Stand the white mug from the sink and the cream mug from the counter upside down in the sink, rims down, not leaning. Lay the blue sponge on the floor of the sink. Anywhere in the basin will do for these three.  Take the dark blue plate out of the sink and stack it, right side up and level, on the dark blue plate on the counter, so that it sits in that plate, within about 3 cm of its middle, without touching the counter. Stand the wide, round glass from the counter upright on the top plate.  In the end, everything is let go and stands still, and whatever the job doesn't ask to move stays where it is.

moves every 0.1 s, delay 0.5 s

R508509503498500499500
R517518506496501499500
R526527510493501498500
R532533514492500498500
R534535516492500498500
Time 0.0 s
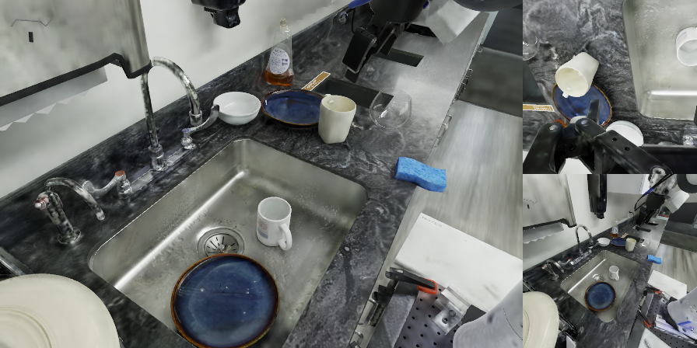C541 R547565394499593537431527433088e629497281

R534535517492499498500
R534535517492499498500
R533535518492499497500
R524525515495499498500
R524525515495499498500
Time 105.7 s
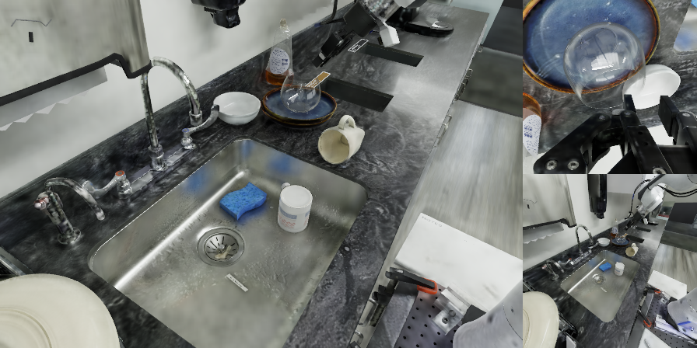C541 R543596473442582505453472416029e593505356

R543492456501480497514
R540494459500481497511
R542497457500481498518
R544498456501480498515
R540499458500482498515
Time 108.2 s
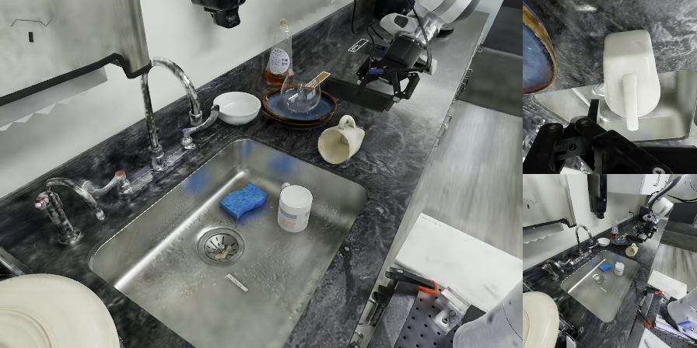C541 R573612446452578459564498423088e602510364

R505507497497493498500
R505505496497493498500
R505505496497493498500
R506503495497494498500
R508501494497496497500
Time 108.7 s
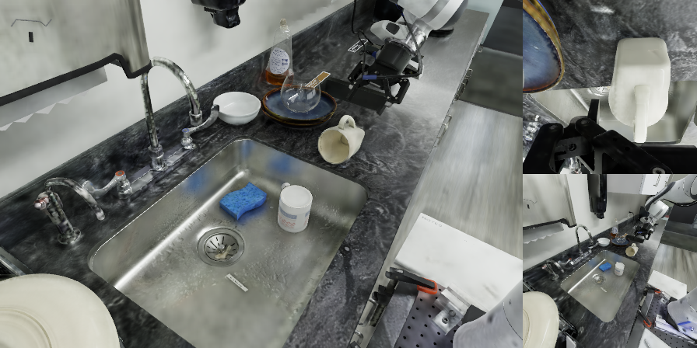C541 R570616448453576456570502428088e601515369

R510499493497497497500
R510498493497497497500
R510497492497497497500
R510497492496497496500
R508498494497498497500
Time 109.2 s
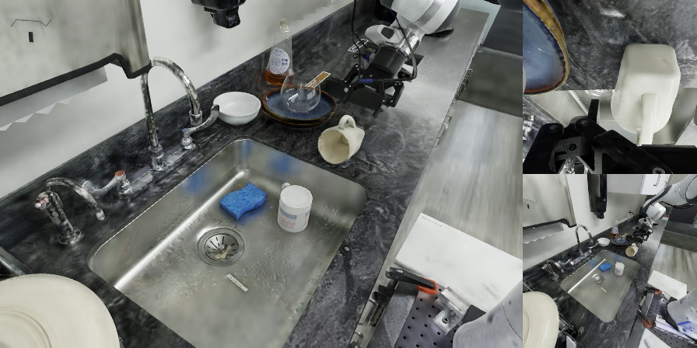C541 R568619449453576454573504432088e601518371

R504499496498499498500
R502500498
hold
hold
hold
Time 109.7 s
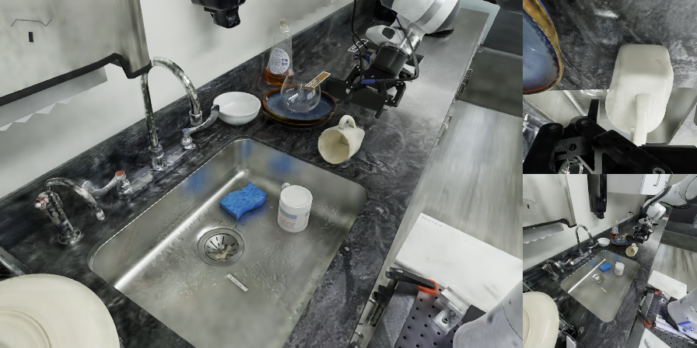C541 R570619448455575452575502434088e601519372

hold
hold
R495508495
R491517490
R488526485
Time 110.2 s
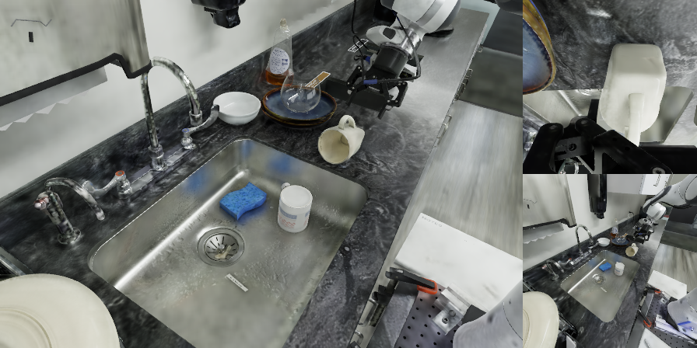C541 R571619447457575450576501435088e601519372

R486534482
R487534484
R489531487502502499500
R492527490503502500500
R494525493503501500500e502498498
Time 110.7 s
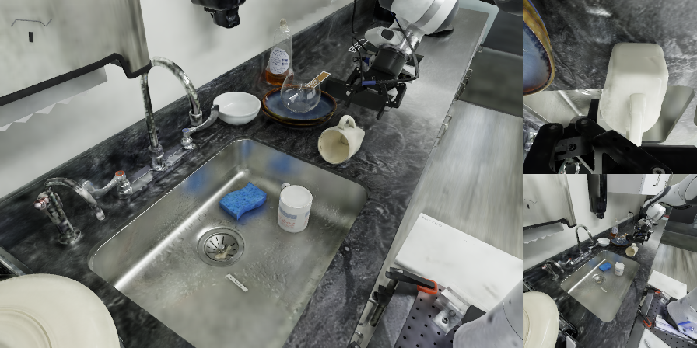C541 R569620446457575449576500435088e601519372

R495524495503501501500e503499499
R496523496503501501500
R500518497503501500500
R501512497503501500500
R501507498503500500500
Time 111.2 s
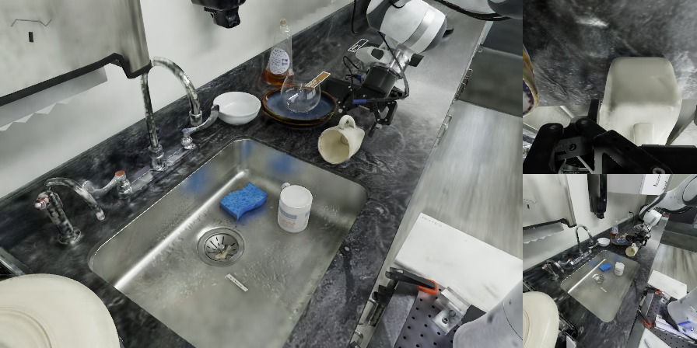C541 R566630442457574448575497434088e600520373

R501504498503500500500
R501504498504500500460
R502504498504500500460
R502503497503500500460
R502500496502499501460
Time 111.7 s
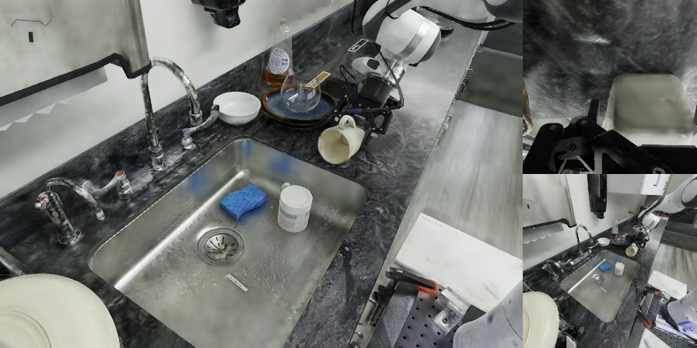C541 R564636441457574448575498434088e600522374

R501498496501499501460
R501498497501500501460
R500498498500500500460
R500498499
R499498500
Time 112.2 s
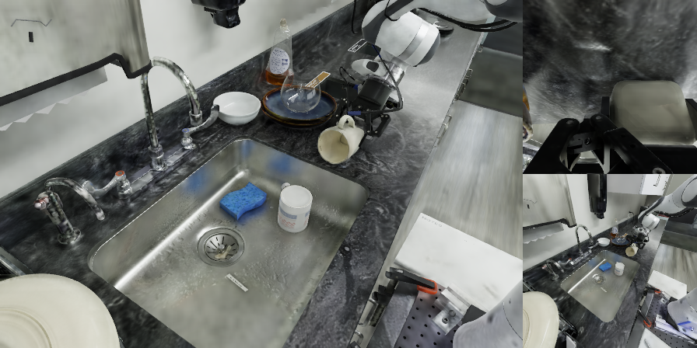C541 R564638441457575450574498433070e600522374

R499498501
R499498501
R499487501
R499476501
R499461501503500495490
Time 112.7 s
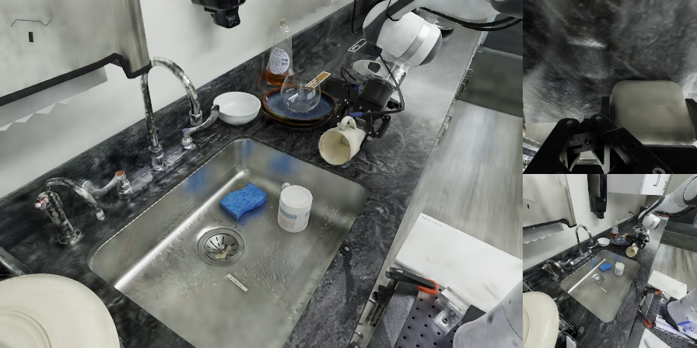C541 R565638440457576451575499434070e600520373

R500449499506501491490
R494449488509502484490
R487454477511503479490
R480469465513504478490
R475482457513504478490
R480491459511505482490
R483496459511505484490
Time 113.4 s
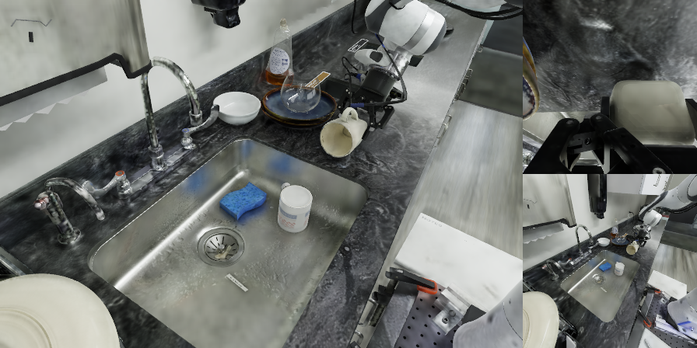C541 R565630442460579454575500434070e600516368

R484498461511506484490
R486497466511506485490
R481496465512505485490
R478494465513505485490
R479494468513505486490
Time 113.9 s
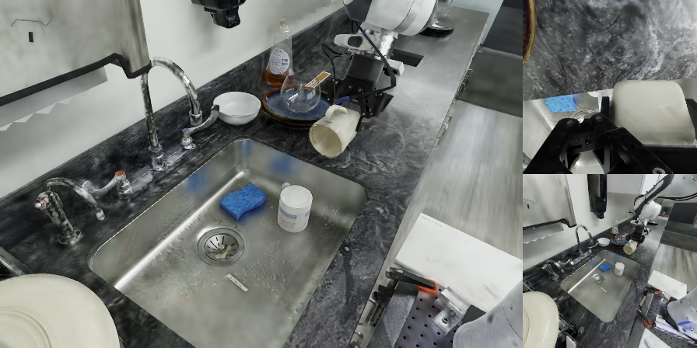C541 R557620433478592466574493433070e594502352

R477493467514505486490
R476493467514506486490
R478493471513506487490
R476493471514505487490
R475493471515505487490
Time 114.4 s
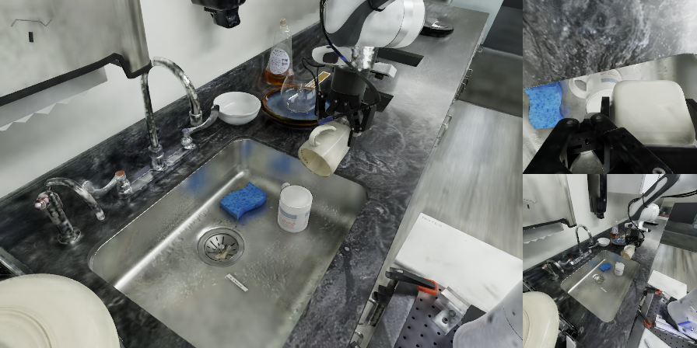C541 R549621417498598479570487430070e592495337

R477494474514505488490
R475494472515505488490
R474493471515505487490
R477492473514505487490
R476492471515506486490
